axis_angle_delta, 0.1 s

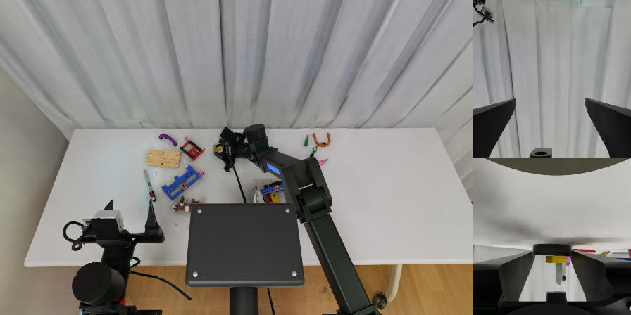R 569 81 12, 36 80 -49, -92 40 -2, 48. L 246 254 273, 100 3 -7, -3 100 0, 84. Camera 21 13 852, 52 1 -85, 2 -100 0

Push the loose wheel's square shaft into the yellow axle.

right position: 0.0 0.0 0.5; rotation: -0.44 0.90 -0.02 0.8; gripper: 0.4
left position: 0.3 -0.2 -0.1; rotation: -0.43 -0.01 -0.90 1.9; gripper: 6.6
